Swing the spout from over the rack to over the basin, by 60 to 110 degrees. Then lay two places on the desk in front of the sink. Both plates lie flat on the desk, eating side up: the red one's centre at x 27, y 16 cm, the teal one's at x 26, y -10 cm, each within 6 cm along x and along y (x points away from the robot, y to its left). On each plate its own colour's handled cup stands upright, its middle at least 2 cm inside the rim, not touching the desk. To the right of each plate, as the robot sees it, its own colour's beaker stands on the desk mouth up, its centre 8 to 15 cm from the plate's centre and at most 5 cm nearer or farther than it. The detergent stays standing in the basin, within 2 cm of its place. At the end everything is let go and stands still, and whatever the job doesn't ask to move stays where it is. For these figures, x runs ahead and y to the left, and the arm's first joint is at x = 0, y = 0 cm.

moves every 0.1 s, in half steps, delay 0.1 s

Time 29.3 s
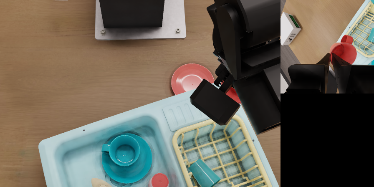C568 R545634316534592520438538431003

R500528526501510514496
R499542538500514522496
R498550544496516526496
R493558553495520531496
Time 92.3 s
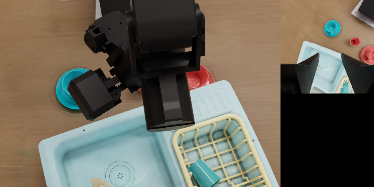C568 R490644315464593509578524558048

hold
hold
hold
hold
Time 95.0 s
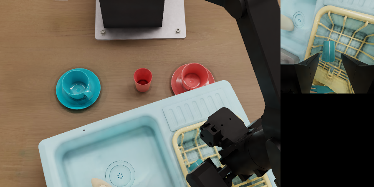C568 R533672284467594498577528557048

R498518500
R498518500
R500516500498498500500
R498514500
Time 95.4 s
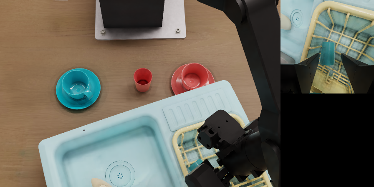C568 R533675284466594498576529558048

R498512500
R500510502
R502510502
R502508502
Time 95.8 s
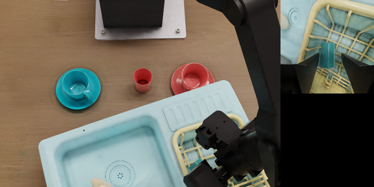C568 R532677284466594497576529559048

R504504504
R506502505
R507502507
R506500505
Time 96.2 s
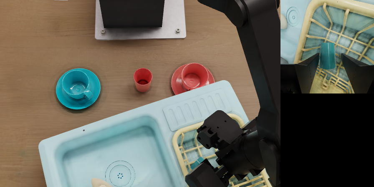C568 R533678284466594497575529559048

R509500507
R506500503
hold
hold
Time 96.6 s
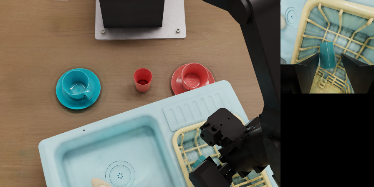C568 R535678285466594497575529559048

R498500498
R496500496
R494500495
R496500496
hold
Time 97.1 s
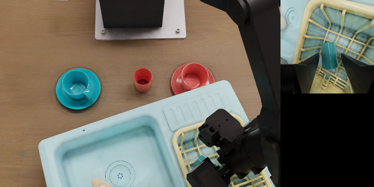C568 R534678285466594497576529558048

hold
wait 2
R498506502508496499500
R494508503516494495500
R492510505520494494500
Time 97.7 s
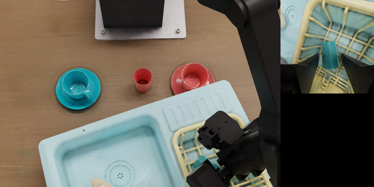C568 R534679285467594499575527560048

R492510505519494492500
R494510503517494492500
R494510503517494492500
R494506503512496497500
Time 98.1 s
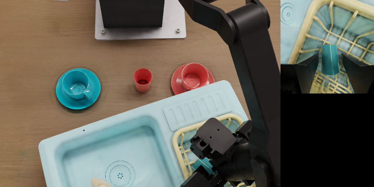C568 R532681285472595510574515566048

hold
R500500500500500500460
R500500500500500500460
R500500500500500500465
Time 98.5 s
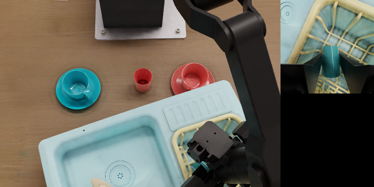C568 R531681286472595513573512568033

R500500500500500500469
R500500500500500500469
R500500500500500500469
R502490502496500498490
R504478504494500499490
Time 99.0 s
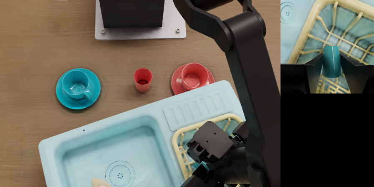C568 R531681286472595513573512568031

R509456507490500497490
R513440509484500495490
R486426521481500494490
R460416530481500494490
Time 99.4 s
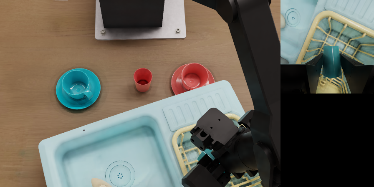C568 R533671288475597505573515567031

R439412535481502494490
R435412536481500494490
R435412538481500494490
R435412538479500494490
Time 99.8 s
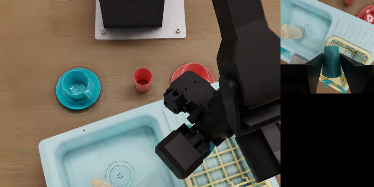C568 R522654294479598493574520564031

R433412540482500496490
R433410538481500494490
R460446522488498497490
R487484507
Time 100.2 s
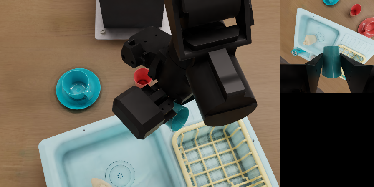C568 R509636301483597480575526561031

R502502502
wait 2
R498502500
R494504501504500500490
R486508499508496499490
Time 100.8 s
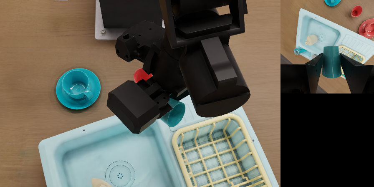C568 R508635301483596479575526561031

R480512498510492501490
R474518498512490501490
R470524501516488499490
R464528503518484498490
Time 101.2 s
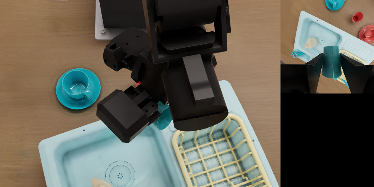C568 R504638301484598486572521566031

R458530504520482496490
R452532504522482496490
R448534506523482492490
R447536511523480490490
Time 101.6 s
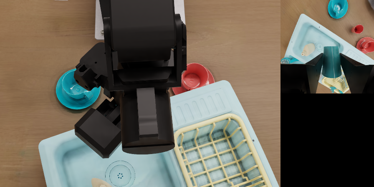C568 R495645302488599499564509576031

R445538513523478486490
R441540515523476482490
R442540521522478480490
R440542525520478476490
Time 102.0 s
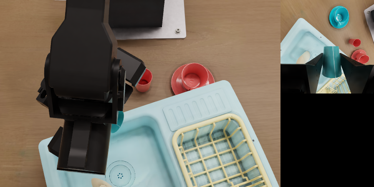C568 R483652305498599513552489585031

R442542529518478472490
R442540531514478471490
R445540535511478467490
R447540537507480465490
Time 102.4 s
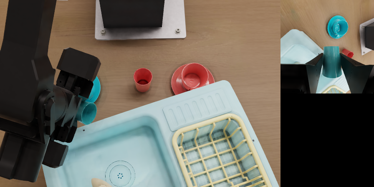C568 R471661311514596526535471589031

R447538537503482464490
R449538540499484462490
R455536542497486462490
R459534542493486462490
